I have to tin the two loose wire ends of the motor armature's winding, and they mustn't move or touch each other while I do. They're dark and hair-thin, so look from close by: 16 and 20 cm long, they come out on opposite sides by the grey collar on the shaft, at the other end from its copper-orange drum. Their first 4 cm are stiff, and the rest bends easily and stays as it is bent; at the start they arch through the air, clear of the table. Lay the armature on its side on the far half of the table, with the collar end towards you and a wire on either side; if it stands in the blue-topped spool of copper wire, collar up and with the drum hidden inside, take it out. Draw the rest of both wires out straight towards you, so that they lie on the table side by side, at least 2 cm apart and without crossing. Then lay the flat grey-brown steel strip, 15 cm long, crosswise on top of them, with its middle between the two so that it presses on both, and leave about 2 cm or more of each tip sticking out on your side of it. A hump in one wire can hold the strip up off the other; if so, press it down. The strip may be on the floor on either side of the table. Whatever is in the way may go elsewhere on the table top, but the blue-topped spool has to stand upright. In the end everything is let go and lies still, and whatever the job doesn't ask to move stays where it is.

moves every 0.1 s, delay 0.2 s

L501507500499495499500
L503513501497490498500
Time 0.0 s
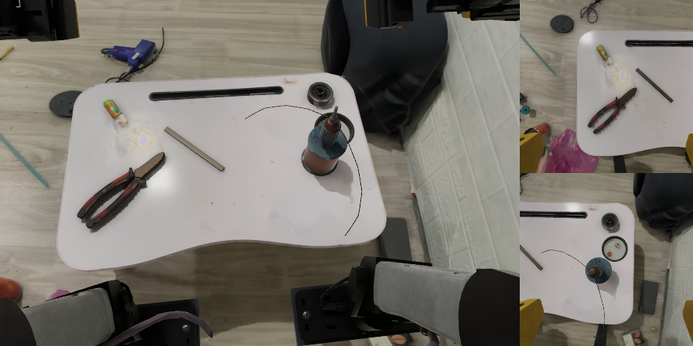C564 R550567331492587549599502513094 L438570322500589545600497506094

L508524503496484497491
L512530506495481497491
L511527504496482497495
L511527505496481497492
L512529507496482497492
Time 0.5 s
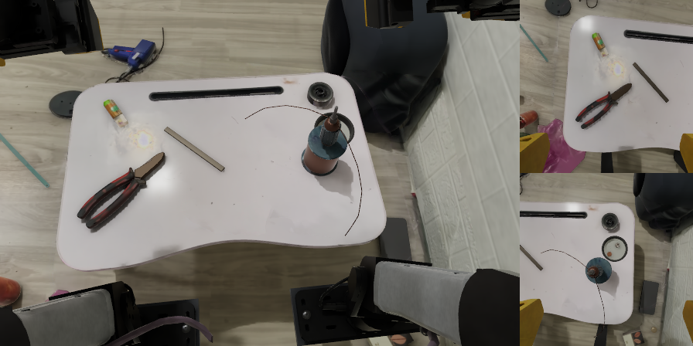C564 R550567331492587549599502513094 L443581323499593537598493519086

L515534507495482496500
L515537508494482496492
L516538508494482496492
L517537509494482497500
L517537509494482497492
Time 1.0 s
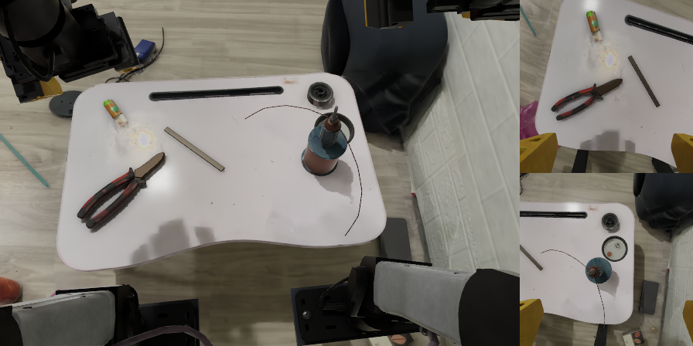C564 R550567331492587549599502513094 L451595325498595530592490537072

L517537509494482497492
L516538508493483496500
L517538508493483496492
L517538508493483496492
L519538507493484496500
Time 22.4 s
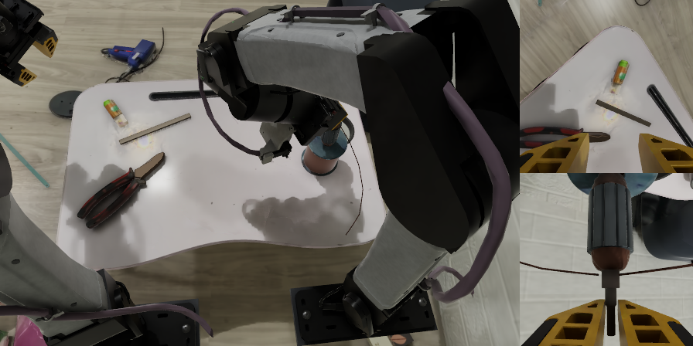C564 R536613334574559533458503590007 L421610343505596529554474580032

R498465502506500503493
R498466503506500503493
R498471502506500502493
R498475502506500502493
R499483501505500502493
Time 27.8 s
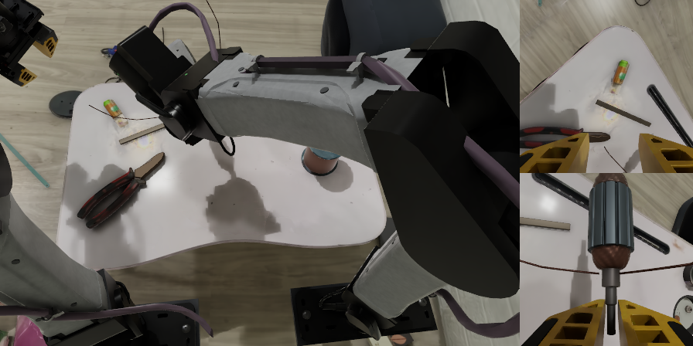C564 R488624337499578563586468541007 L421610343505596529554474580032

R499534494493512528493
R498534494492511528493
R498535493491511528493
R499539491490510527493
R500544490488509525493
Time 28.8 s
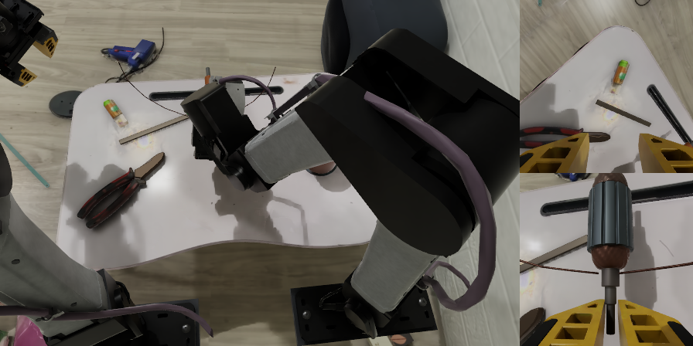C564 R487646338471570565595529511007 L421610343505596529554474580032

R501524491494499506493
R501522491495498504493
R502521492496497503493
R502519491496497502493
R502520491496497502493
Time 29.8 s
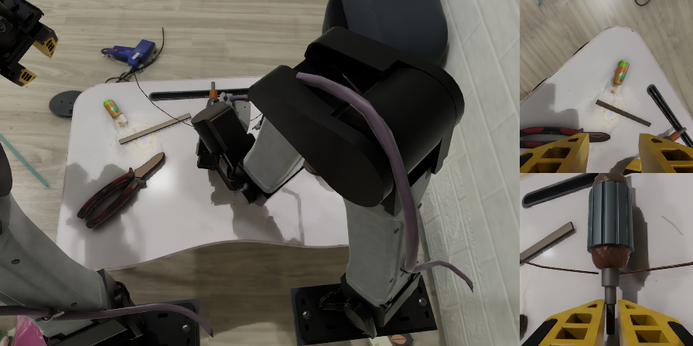C564 R487655338468569565593536507007 L421610343505596529554474580032

R502512490496496501493
R502511490496496501493
R501510492496497501493
R500505495498497501493
R499501498
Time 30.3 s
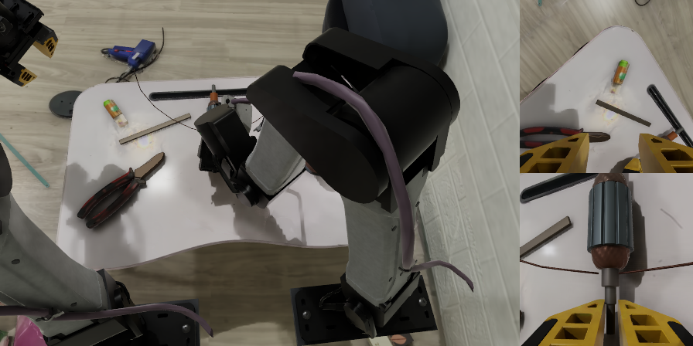C564 R488657336467570563593537508007 L421610343505596529554474580032

R499501498
hold
hold
hold
R500501500500500500516
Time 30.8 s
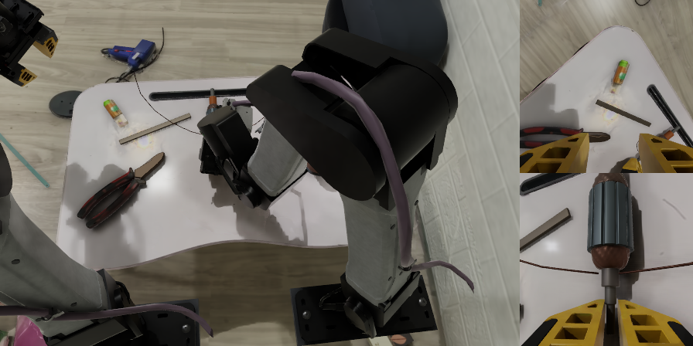C564 R488657336465570562592538509007 L421610343505596529554474580032

R500501500500500500516
R501502499499500499512
R502504498
R502503498
R501502499
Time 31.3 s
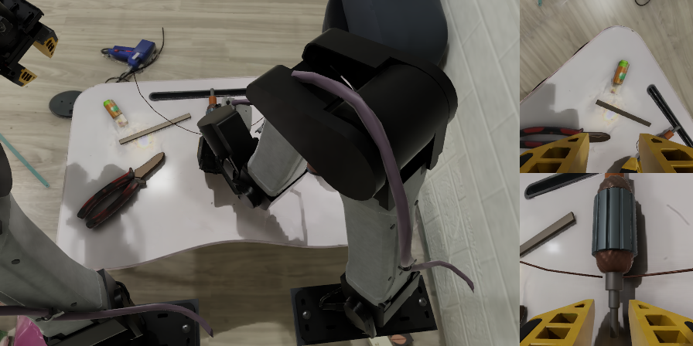C564 R487657336464569563592538510021 L421610343505596529554474580032

R497489501501500502500 L505501502499505501500
R492476504503499504500 L509502505498509502500
R492461502501497506500 L514504508496515503500
R491448501500494507500 L516505509495519503500
R491451502500494508500 L514505512496518503500
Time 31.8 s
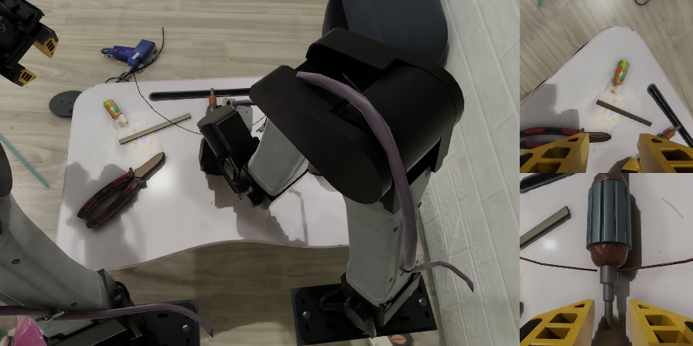C564 R488655335465571561592537509021 L422610343506596527558475578032

R493450506497493507500 L512506514495518503500
R497451505492491504500 L513507514494519503500
R497450507493491505500 L513507514495519503500
R493443511493488507500 L513508514495520503500
R496444510490486506500 L514507514495521503500
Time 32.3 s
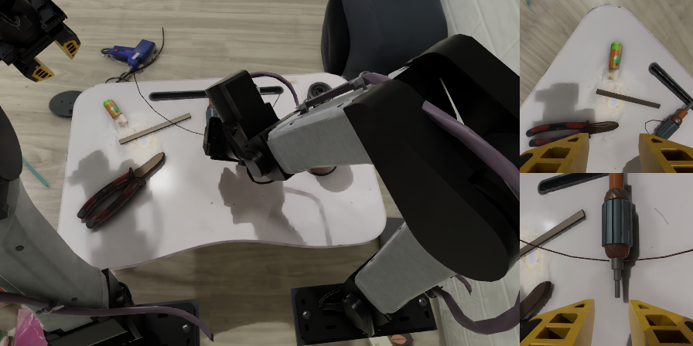C564 R492640334462579549592538509021 L428612346510598520573480565032

R494451509492487507500 L512507514496519503500
R500457515492486507500 L514508514495521502500
R511466517489485505500 L515509514494523501500
R519480525488486505506 L517510516495524501500
R520493527489486505506 L517510516495524501500
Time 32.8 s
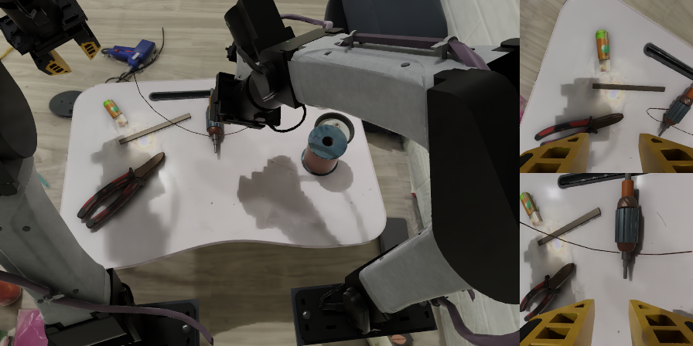C564 R497625338458587525591541509021 L434614349513599510586483548032

R517500523491487505500 L515508514496521500500
R518501524492488504500 L515508514497521500500
R520500526491488504500 L516509514496521499500
R519500526492489504500 L516509513496520499500
R519502526492491504500 L516511513496520499500
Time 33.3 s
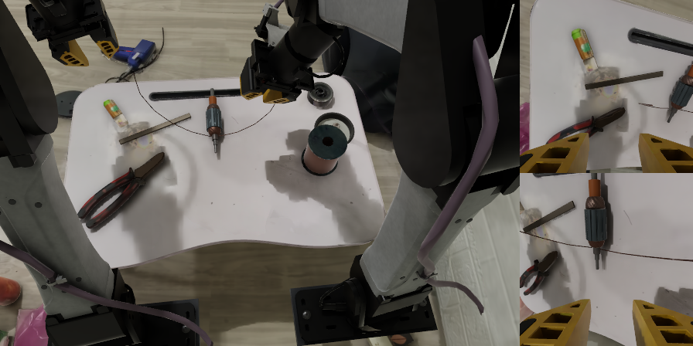C564 R509627347457590500590543508027 L439615354516599501595485526032

R517502523492492504500 L515511511496518499500
R516503521492493503500 L515511510497516498500
R511502517495494503500 L512510509498513498500
R505504511495496503500 L511513506496510498500
R502506507494498503500 L511515504495509498500
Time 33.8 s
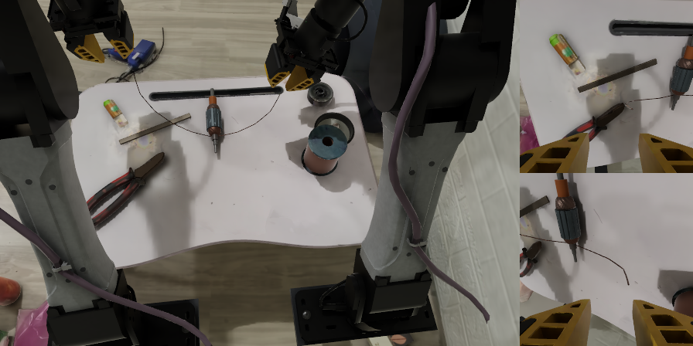C564 R519629355457589482589545507027 L444618357517598494598484509032

R500507504493499502500 L512517503495507498500
R500508504494500502500 L511516503495507498500
R499504504496500502500 L509513503496505499500
R498503503497500502500 L508513503497504499500
R496504501498501502500 L508513502497503499500
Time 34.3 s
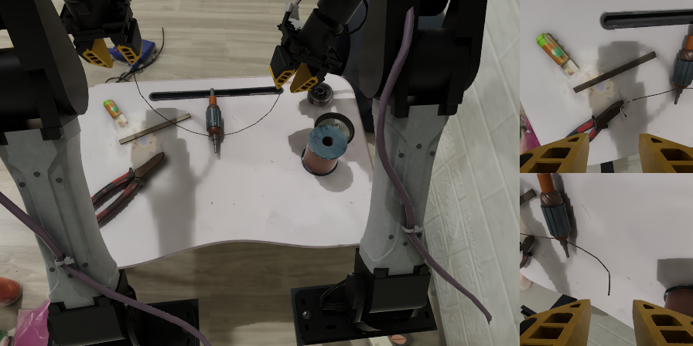C564 R520633356458586472589545505027 L446622356517598487598483504032

R495505499497501502500 L507515500496503499500
R494505499497501502500 L507516499496503499500
R494505499497501502500 L507515499496502499500
R495503499 L506515499496502499500
R495500500 L506513500496502499500
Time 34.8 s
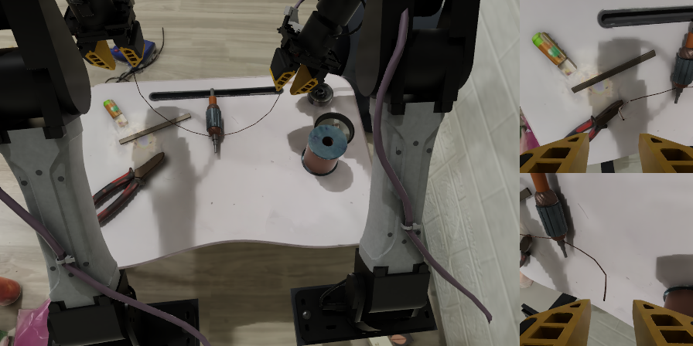C564 R520634356458586470589545504027 L446622356517598487598483504032

R495500500 L506513499496502499500
R495500500 L506513500496502499500
R495500500 L505511500497502499500
R495500500 L503506500
R497499501
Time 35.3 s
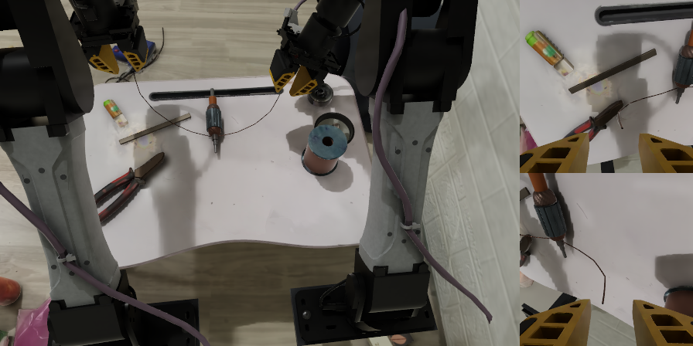C564 R520634355458585470589545503027 L447625356518597484598483503032

R498498501
R499499501
hold
hold
hold
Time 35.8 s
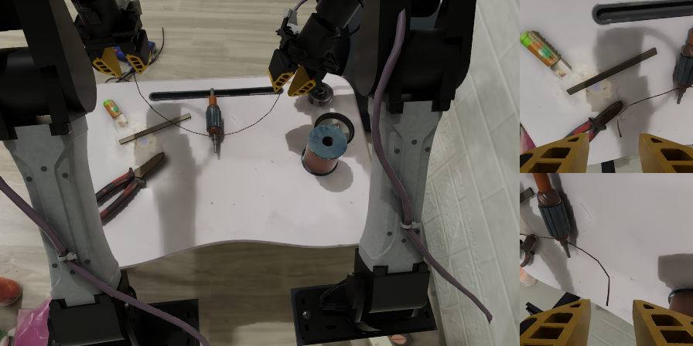C564 R519634355456584469588547502027 L448626356518597483598482502032

R499504496499500499500 L501502499499500501500
R497508492497500498500 L501505497498501502500
R495513489495500498500 L502511495497501503500
R492517485493499497500 L502517492495501504500
R491521484493498498495 L501518492495501503491
R491522484493498498495 L500518493495500503491
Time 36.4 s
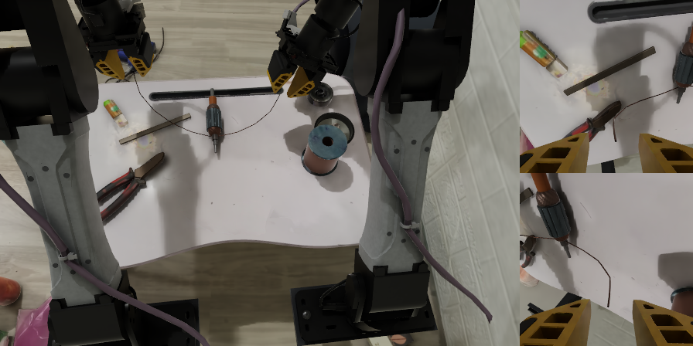C564 R518636354457584467589546500027 L450629355518596480598482501032

R495518487494499498500 L498515495495500503494
R497513489496499499500 L497513495496499503500
R499509491497499499500 L497509497497499503500
R499507492497499499500 L496506497498499503500
R499506493 L496505498498499503500
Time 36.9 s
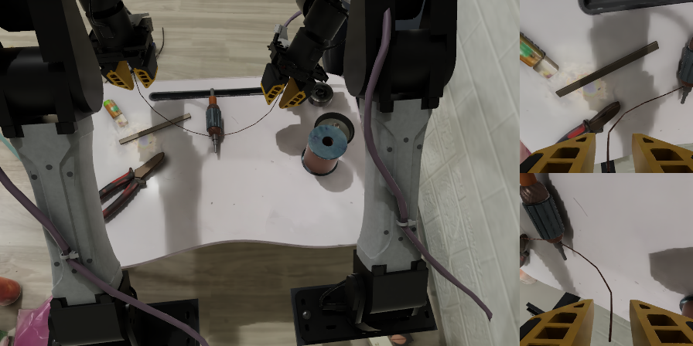C564 R516640352458583463589545499023 L451632353518596477598482501023

R499506493 L496505498498499503500
R499506494498499499477 L496504498498499503477
R499505494498499499477 L496505498498499503477
R500504496499499499494 L497504499499499502495
R501503497 L498503499
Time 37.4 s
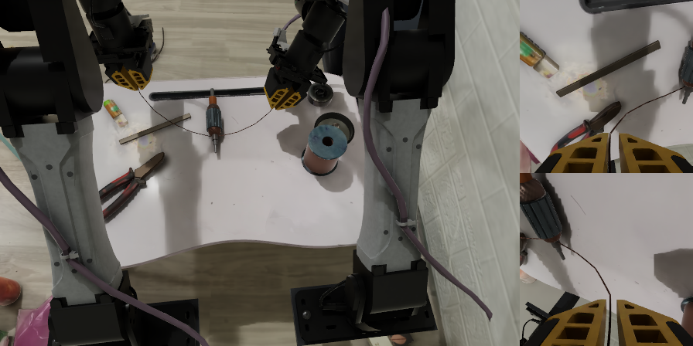C564 R516641351458582462589545499000 L450633353517596476598483501000

R501502498 L499502499
hold
R502495502503502500500 L500496497503500500500
R502489504506504501500 L500490495505499500500
R503485500509507502500 L501484490511499501500
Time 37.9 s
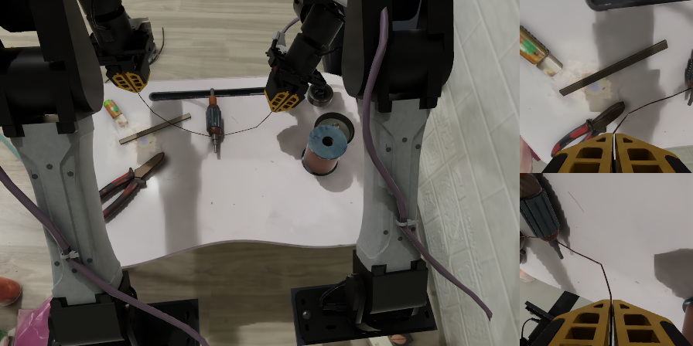C564 R515642350458582461589545498000 L450634353516596475599484501000

R503479499513509503500 L501473492520498502500
R501474497516510504500 L502468490525498502500
R501475497516512504500 L503469488525498502500
R501478494515512505500 L504476485524498501500
R501480493514512505500 L504480484523498501500
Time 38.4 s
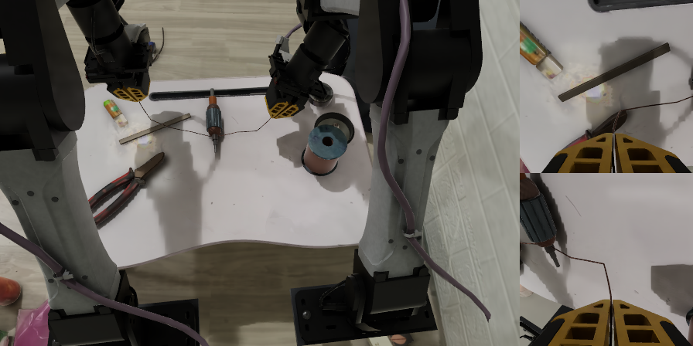C564 R515643348456586475589546499000 L450634349514599493599486500000

R499481492514512505500 L505481483523498501500
R498482493515512505500 L505482484524498502500
R497482492515511506500 L506483485524498502500
R497483491514511506500 L506484484523498502500
R497485492514511506500 L505486484523498501500
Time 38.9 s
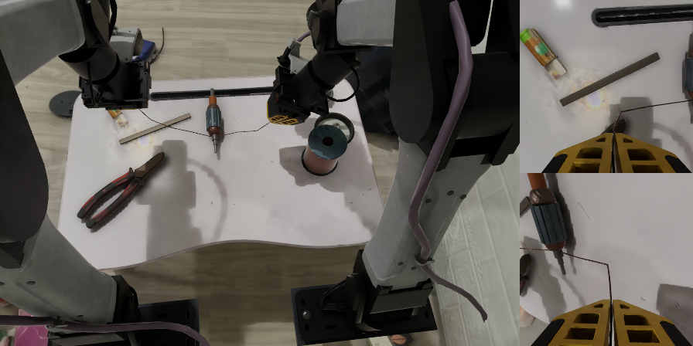C564 R515641343450587503587550498000 L452631343510595530600490499000

R497486492514511505500 L504487484523498502500
R496487492514511505500 L505489484523498502500
R497488492514511504500 L505490485523497502500
R499490492513512503500 L505492485523497502500
R500492493513512503500 L504493484522496502500
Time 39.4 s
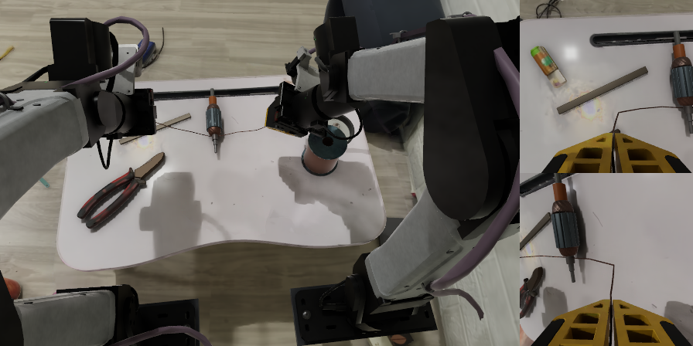C564 R514640339447580528583556499000 L454629337506580560600493498000

R501493494514513503500 L504495484522496503500
R501494495514513502500 L503496485522496503500
R501494495514512502500 L503499486520496503500
R500493497514511502500 L503502486517497502500
R500492498511509502500 L504500490514498501500
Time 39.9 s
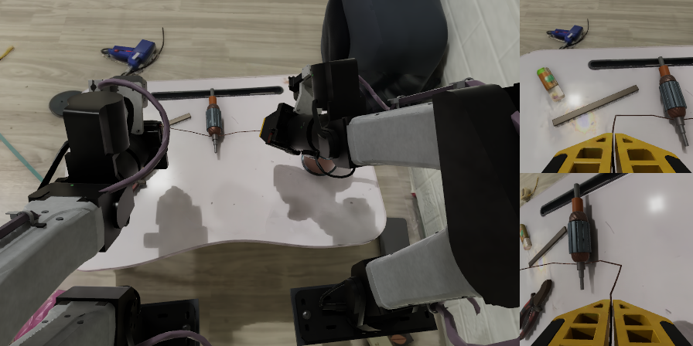C564 R512640336447570548580559501000 L457628331503558581600497499000

R500491500509506502500 L504497494511499501500
R502493503506504501500 L502496498507499501500
R503495504503503500500 L499497499503499501500
R503496505502503499500 L498496500
R502495505502503499500 L499495501
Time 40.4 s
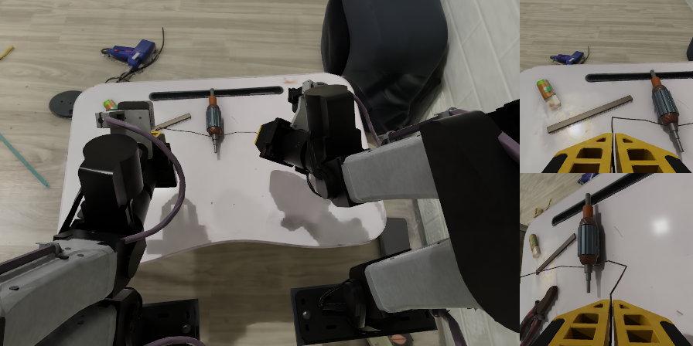C564 R510640333448562558579562504000 L459629328502544590600498499000

R502495505502502499500 L499495501
R502495505 L499495501
R502495505502502500522 L499495501502500500522
R502495505502502500522 L500496500502500500522
R502495504502502500514 L500498500501500500514
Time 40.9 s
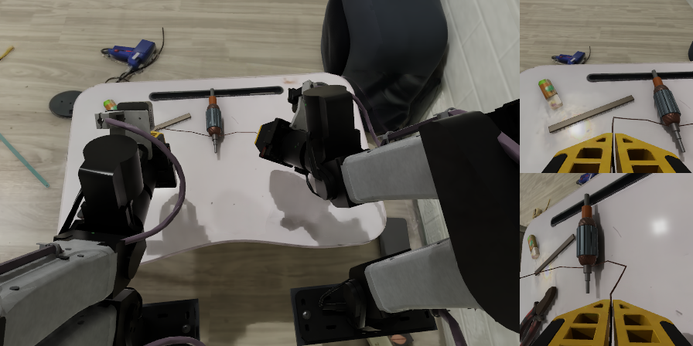C564 R510640333449563559579561503004 L459628328501543590600498500004

R502495504
R501495504
R500495503
R500491508502498500500 L499490505501500498500
R500487512503497500500 L499481509502499496500
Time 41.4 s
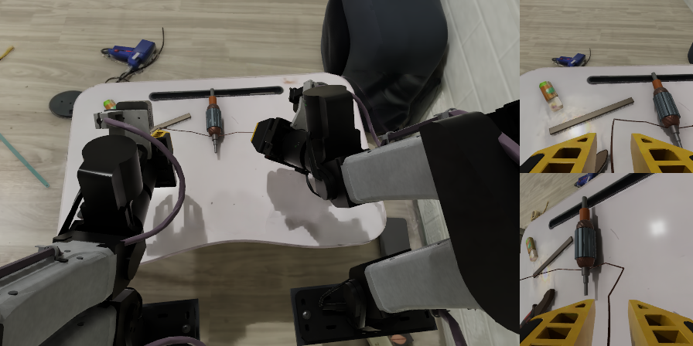C564 R511640334450563560579561502021 L459628328501543590600498500021

R498488511503496500500 L501479511503500496500
R496491509500492499500 L501480514498500495500
R496497504494489497500 L502490511488501493500
R495497504492486496500 L504490510484502491500
R495495506492485496500 L505484513486502490500
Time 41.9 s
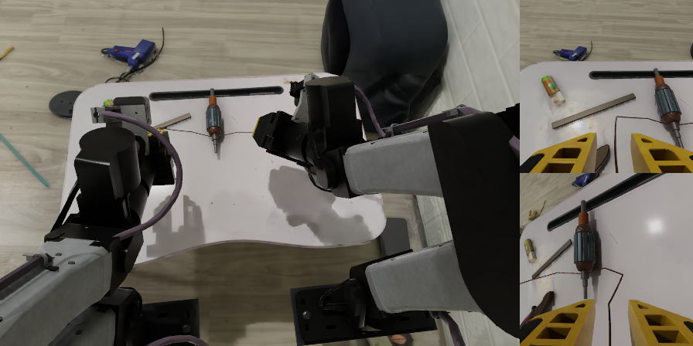C564 R512640335451568555581558501021 L458629327500554584600497502021

R495497505491485496500 L506483513486502489500
R495498504491484496500 L505487512484501489500
R495499504491484496500 L505490511483501489500
R495499505491485497500 L505490512483501489500
R495499505491485497500 L505491512483501489500
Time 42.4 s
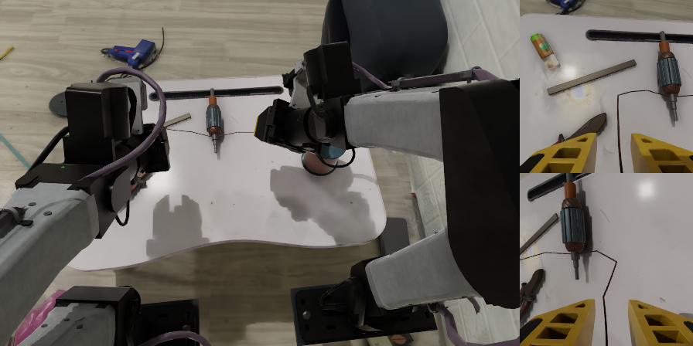C564 R512640335451581533586551502021 L458630327506577563599488505021

R496500504490485497500 L504491512483501489500
R496500504490485498500 L504492511482501489500
R495501504490485498500 L504492512482501490500
R494501504490485498500 L504493512483501490500
R493501503489485498500 L503494512483500490500
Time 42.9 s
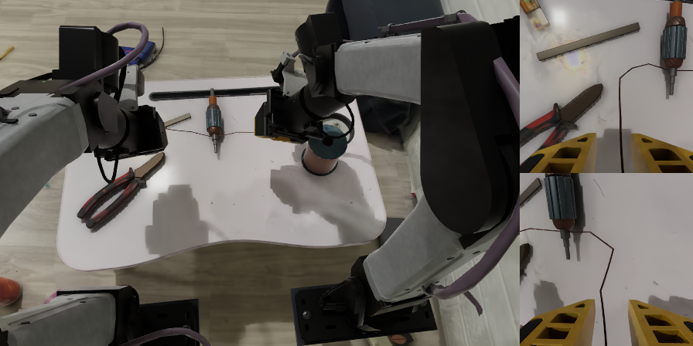C564 R512640334455589509589545506021 L459631326514593534597480512021

R494502502489485498500 L503495510482500490500
R495503503489485498500 L503496511482501490500
R496504502489485497500 L503496511483501489500
R496504502489485497500 L502497511483501489500
R497505502489485496500 L502498510482500489500
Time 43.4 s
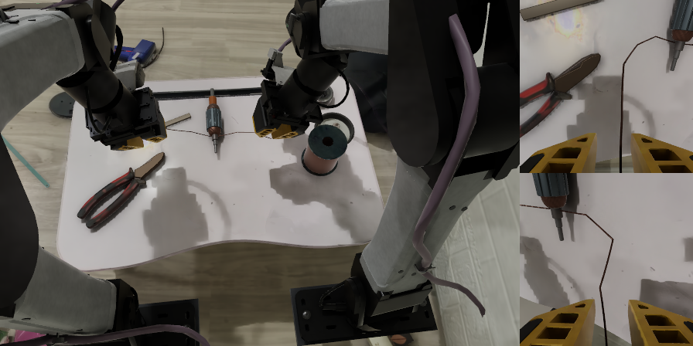C564 R512639335461591484591541511021 L459631325524597503595476521021

R497506502489486496500 L503499509482500489500
R498507501489486496500 L503500509482500489500
R498507500488486496500 L503500509482500489500
R498506500488487496500 L502500509482499490500
R498506500488487497500 L502500508483499490500
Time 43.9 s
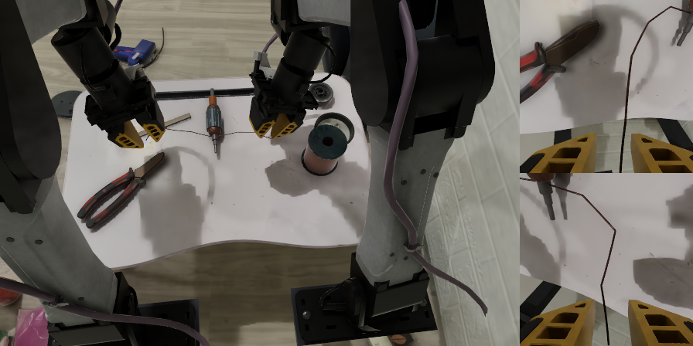C564 R512639335472588462592537517021 L459632324533590472592475529021

R498506499490490498500 L501500507487498492500
R498506499492493499500 L501500506491498493500
R498504497495495500500 L503501504495499495500
R498503496497496501500 L505502503497499496500
R499502495497497501500 L506502501498500496500
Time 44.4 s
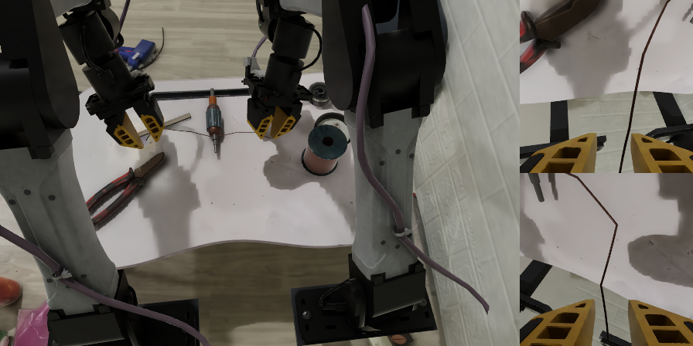C564 R512639335480584449591534521021 L459632323539580454591476535021

R499502495497498501500 L506502502498500496500
R498502496497498501500 L506502502498499496500
R498503496497498501500 L505502502498499496500
R498503496498498501500 L505501503499499496500
R498503497498498501500 L505502503499499496500
R498503497498498501500 L505502503499499496500
R499503497 L503501503500499497500
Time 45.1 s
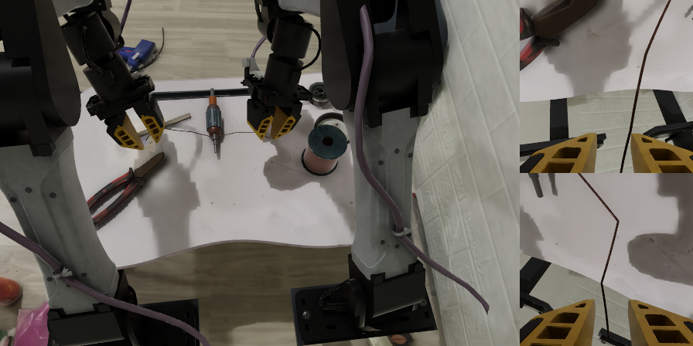C564 R512639334481583448591535522021 L460632323540579453590476535021

R499503499 L502499503
L501498503
L501499502
hold
hold
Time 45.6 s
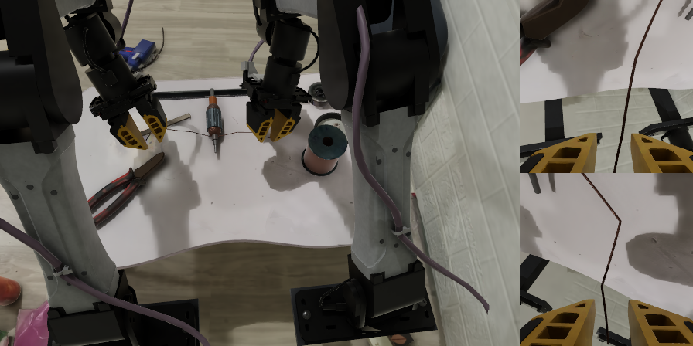C564 R512640333482582446591535523021 L461632323542577453589473536021

hold
R499499500500501501479 L499500500499500500479
R499499500500501501479 L499500500500500500479
R499499500500501501494 L499501500500500501494
hold
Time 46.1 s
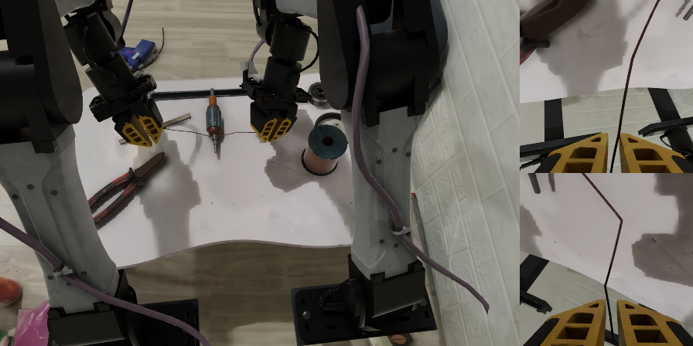C564 R512640333482582446591535523000 L461632323542577453589473536000

hold
hold
R500500497501502500500 L501500495503501501500
R500501493502504500500 L504499491505501501500
R499505488508508500500 L506502481510501502500
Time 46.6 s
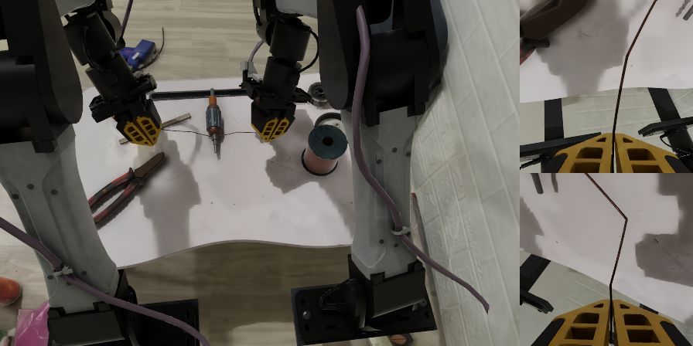C564 R511640333481582446590536523000 L461632324542578453589473536000

R498503484513511500500 L509503477517501503500
R496500483518513501500 L512505474521501503500
R495501483519514501500 L513509473521501503500
R495505482518514501500 L513514474520500503500
R496508482517515501500 L514517475520499503500
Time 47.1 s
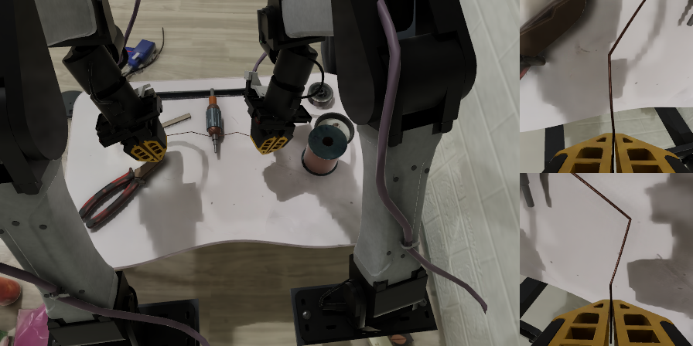C564 R510646329473591467591535521000 L463639318538589474591468526000

R496510483517515500500 L514520477520499503500
R497511485517516500500 L514521478519499503500
R498512488518516499500 L514524481519499503500
R500514490518517498500 L512526483519498504500
R500515491518517498500 L511526485518497505500
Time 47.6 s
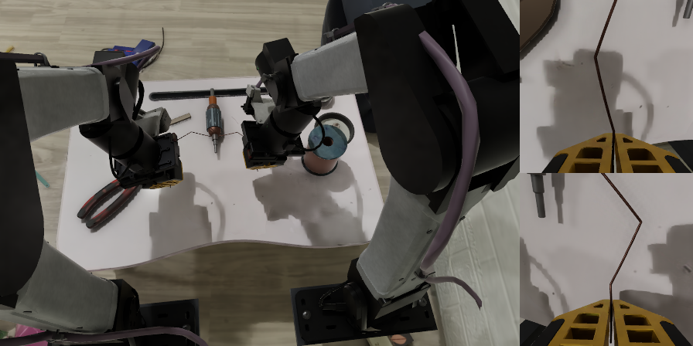C564 R506652324464593500592535519000 L470648313535594506593465511000

R502515493517517498500 L508524487516497505500
R506511494511515497500 L504517488510496505500
R506508496511513497500 L503513491510497504500
R502504500513512499500 L504510496512498504500
R502503500511510499500 L502508495510498503500
